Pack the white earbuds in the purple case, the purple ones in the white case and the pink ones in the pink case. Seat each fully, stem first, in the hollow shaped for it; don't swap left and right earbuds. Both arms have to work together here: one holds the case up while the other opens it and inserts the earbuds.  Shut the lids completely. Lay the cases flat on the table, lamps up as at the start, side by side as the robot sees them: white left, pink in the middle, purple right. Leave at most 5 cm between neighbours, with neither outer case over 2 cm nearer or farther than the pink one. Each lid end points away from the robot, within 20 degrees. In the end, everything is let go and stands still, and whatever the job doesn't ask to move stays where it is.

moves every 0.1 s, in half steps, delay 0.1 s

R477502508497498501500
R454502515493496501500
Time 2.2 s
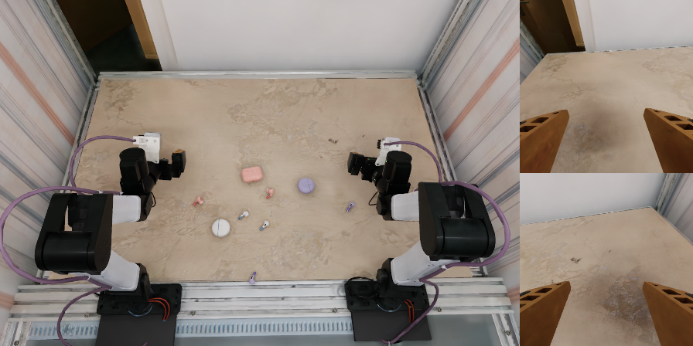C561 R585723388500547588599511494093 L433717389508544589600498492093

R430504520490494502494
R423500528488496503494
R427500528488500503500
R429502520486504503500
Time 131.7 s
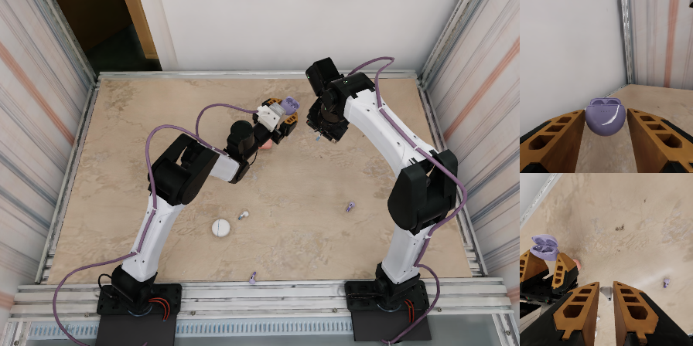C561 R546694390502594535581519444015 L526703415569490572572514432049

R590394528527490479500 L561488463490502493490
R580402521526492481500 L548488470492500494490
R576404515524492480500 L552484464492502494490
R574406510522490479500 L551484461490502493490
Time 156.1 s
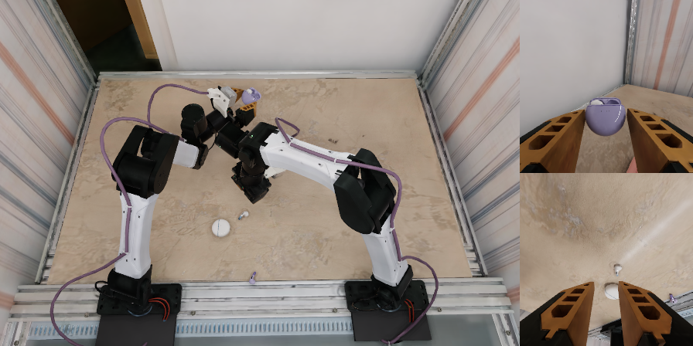C561 R494720354488599501560508420029 L496698422576493565565498424049

R503534458483506495500 L489510500
R506536461483504495500 L489510500
R508540462483504495500 L489510500
R508544462483502495500 L489510500
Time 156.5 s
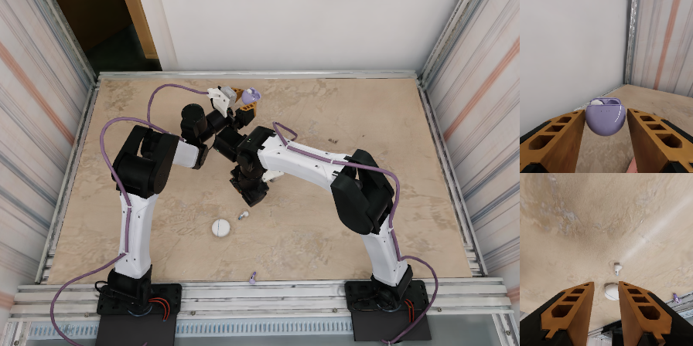C561 R493722353487599500559508419029 L496698422576493565565498424049

R508544462483502495500 L489510500
R508536462483502495500 L490510498
R508528462483502495500 L494510498
R508524462483502495500 L499508497
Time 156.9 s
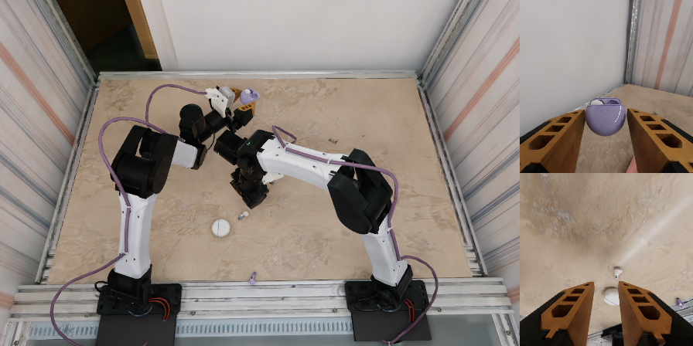C561 R493725353488599500559507419029 L494699422575494565565497424049

R508522462483502495500 L501506498
R510522461483502493500 L501506498
R510524461483502493500 L501506498
R510522461483502493500 L501506498
R510522461483502493500 L500504500
R510522461483502493500
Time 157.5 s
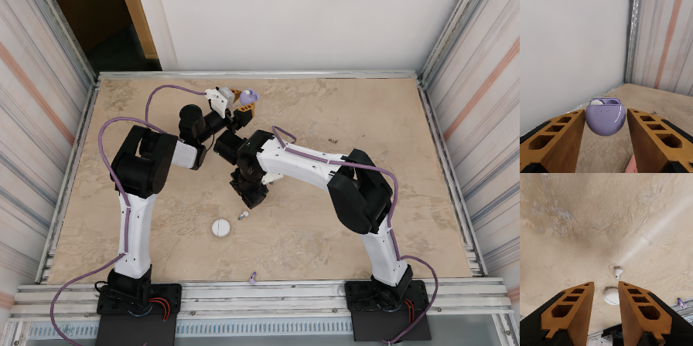C561 R493725353487599500558508419029 L494699422576494565565497424049

R509522463483502493500
R509524463483500493500
R510522465483500493500
R513518469485500494500
R513514471485502494500
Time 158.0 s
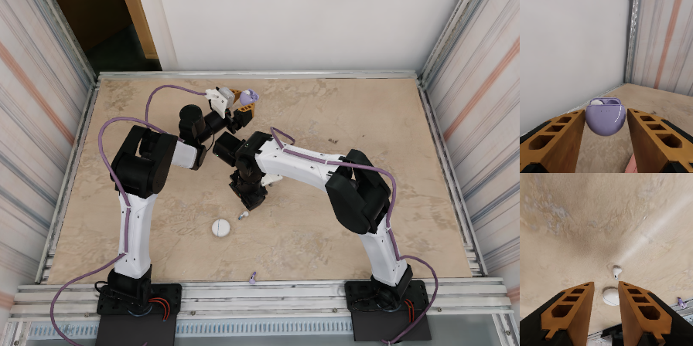C561 R493726352488599499558506419029 L494699422576494565565497424049

R513514471487502494500
R514514471487502494500
R514514471487500494500
R512512472487500494500
R511510474487500494500
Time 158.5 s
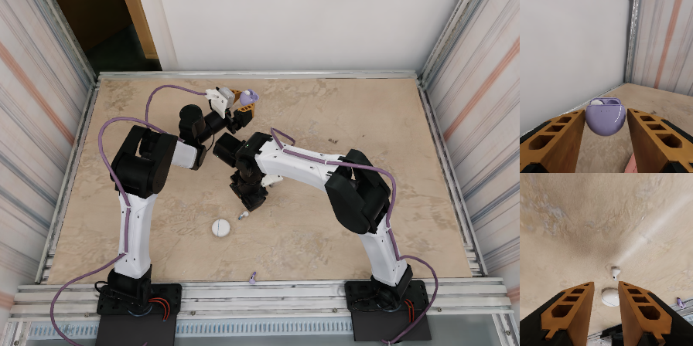C561 R493726352488599498558505419029 L494700422576495565565497424049

R511510474489500495500
R511510474489500495500
R511510474487500494500
R511510474487500494500
R511510474489500495500
R511510474489500495500
R511524474487498494500
R511536474486494496500
R511536474486494496500
R511540474486492496500
R508536477488492497500
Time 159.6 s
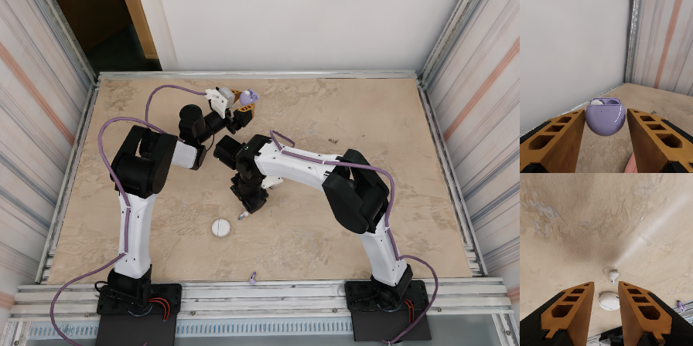C561 R494729351489599497559504419029 L494700422576495565565497424049

R508536477490490498500
R508536477490492498500
R507534475490492498500
R504528476490494498500
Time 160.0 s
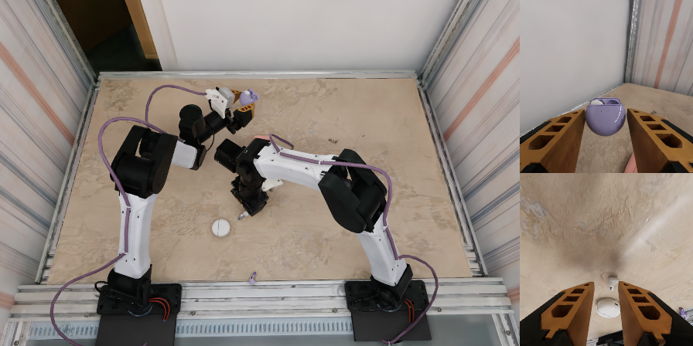C561 R494733351489599496560503420029 L494700422576495565565497424049

R504528476490494498500
R505528474490494498500
R507526473488494497500
R507522473488494497500
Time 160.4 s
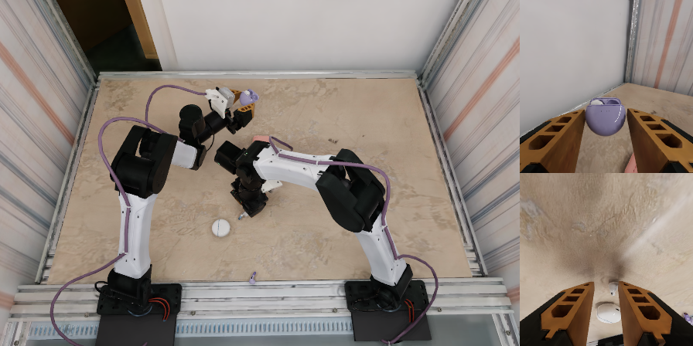C561 R493735351489599496561504421029 L494700422576495565565497424049

R507516475490494498500
R507514475490494498500
R507514475491494496500
R507514475491494496500
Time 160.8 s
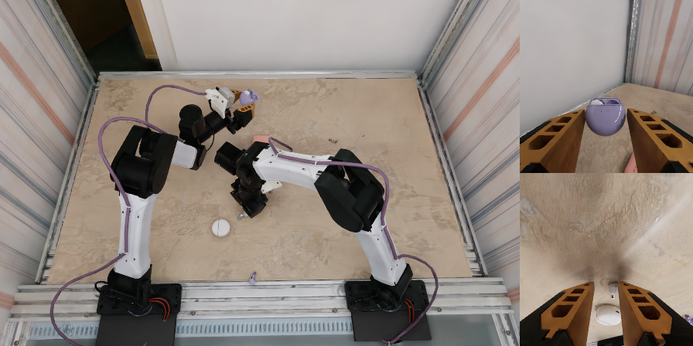C561 R493736351489599496561504421029 L494700422576495565565497424049

R508514475489496495500
R508514475489496495500
R508514475489496495500
R508512475491496496500
R508512475491496496500
R508512477491496496500
R509512478491496496500
R511512479491496496500
R510510481491496496500
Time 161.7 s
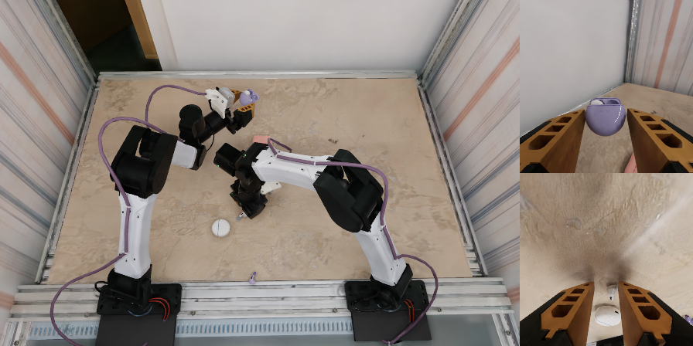C561 R493736350489599495561503421029 L494700422576495565565497424049

R510508481491496496500
R510508481491496496500
R510508481491496496500
R510508481493498497500
R510508481493498497500
R510508481493498497500
R508506482493498497500
R507506483493498497500
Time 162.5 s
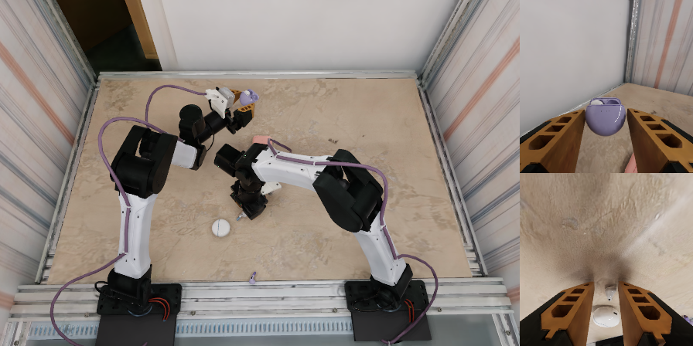C561 R493737349489599494562502421029 L494700422576495565565497424049

R506504485493498497500
R506504485494498498500
R508504486494498498500
R505504483494498498500
R505506478494498498500
R504504480494498498500
R505504483494498498500
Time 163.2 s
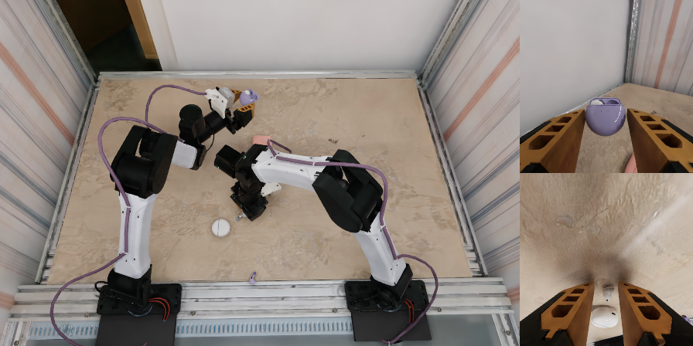C561 R493737348490599494562501422029 L494700422576495565565497424049

R504502485
R504502485
R504502485
R504502485
R504502485
R504502485
R504502486
R504502486
R504502486
R504502486
R504502486494500498483
R504502486494500498483
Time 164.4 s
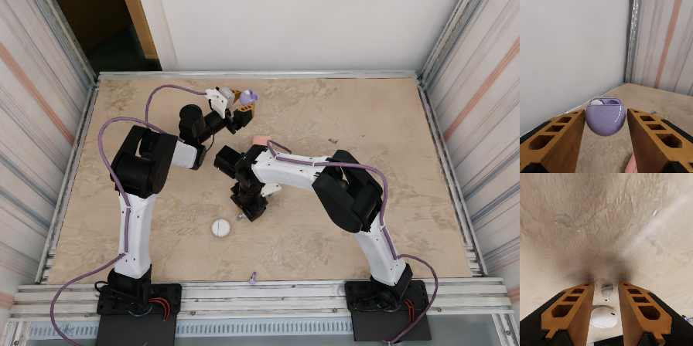C561 R494737348490599493562501422026 L494700422576495565565497424049

R502502490496500498490
R506502496
R505502498
R505502498
R505502498
R505502498
R507478499
R507454499
R516430513503500499500
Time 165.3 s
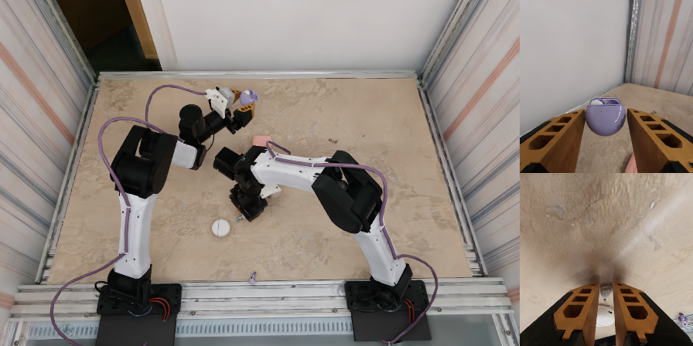C561 R493737347490599491563499422015 L494700422576495565565497424049

R521406533506500501500
R514410539511502505500
R526408557517502507500
R542410570519502506500
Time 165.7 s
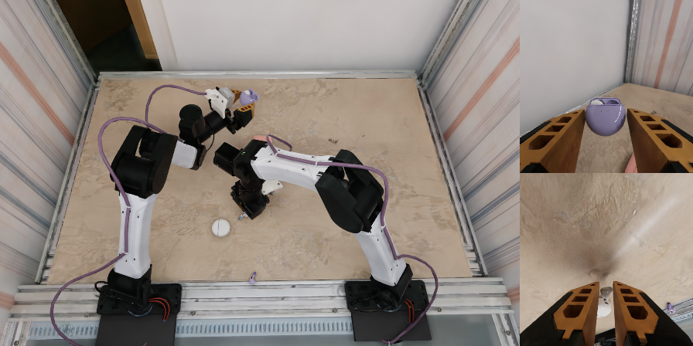C561 R495732347493599489563496423015 L494700422576495565565497424049

R551410585524500506500
R542420575522500505500
R545420573525498502500
R551418574528498501500
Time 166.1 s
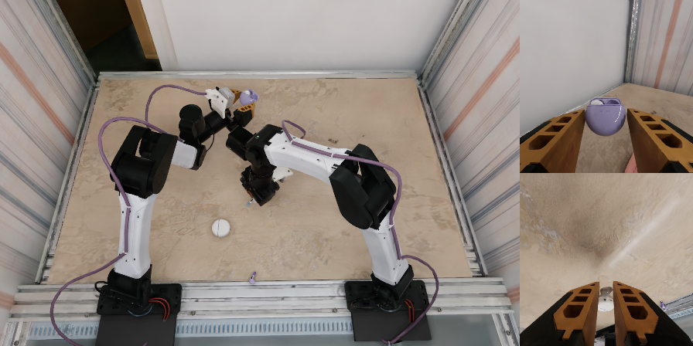C561 R501726354491599492562500421015 L494700422576495565565497424049

R560412582530498500500
R555418576530500502500
R557416575530500500500 L515500500502498501490
R561416572529498497500 L532500501502496501490
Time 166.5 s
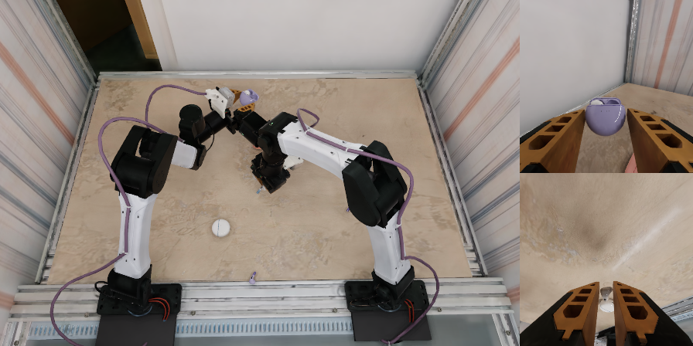C561 R509721363490600499562505421015 L494699422576495565565497424049

R572412576530500496500 L546500500504494502490
R562418568528500497500 L541506500502494501490
R567416563530500496500 L558516497501490503490
R572414561531498494500 L569522497503486503490
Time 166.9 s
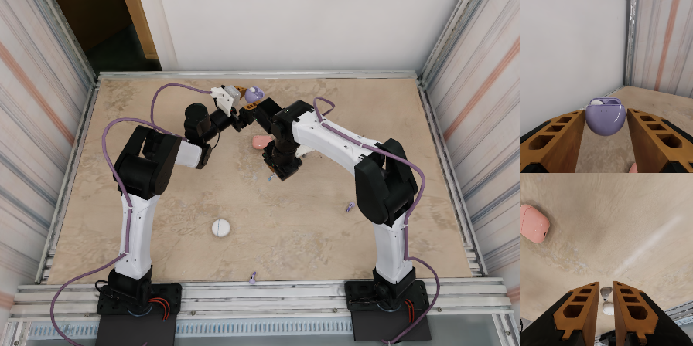C561 R517716370492600504561508421015 L499696422575492565566500425049

R583410566532500492500 L583526499502482505490
R573418559529502493500 L568536499499484506490
R574416556529502493500 L564550497497482507490
R578414553530500491500 L562558496496478509490
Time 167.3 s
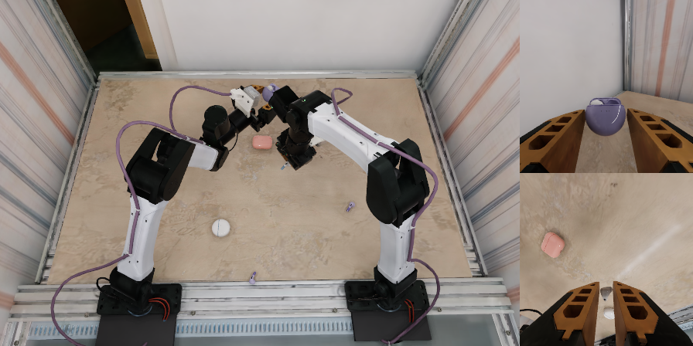C561 R525711375494599510561511422015 L511692419573487567568504426049

R589406556531500489500 L570558495496476509490
R578412551528502490500 L560556493494480508490
R581412545529502488500 L563554485496482509490
R583414540530500487500 L561554485496478509490
